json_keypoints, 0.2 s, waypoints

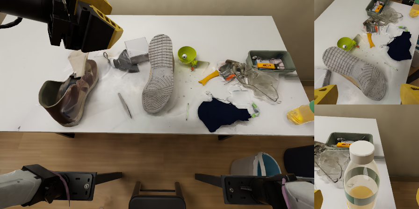R 183 -508 176, 96 -2 -29, 1 -100 8, 87. L 288 88 363, 34 -74 -59, -90 -43 1, 59. Camera 57 2 542, 39 1 -92, 2 -100 -1
{"right": {"points": [68.0, -505.7, 210.7, 182.3, -454.0, 171.4, 183.3, -561.0, 180.0]}, "left": {"points": [246.8, 176.3, 433.3, 251.9, 71.2, 363.5, 323.5, 105.0, 362.6]}}

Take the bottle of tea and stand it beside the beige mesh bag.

{"right": {"points": [66.5, -502.2, 202.8, 180.6, -446.9, 167.3, 180.8, -555.1, 164.3]}, "left": {"points": [246.9, 176.3, 433.2, 251.2, 70.9, 363.3, 324.0, 105.2, 362.4]}}
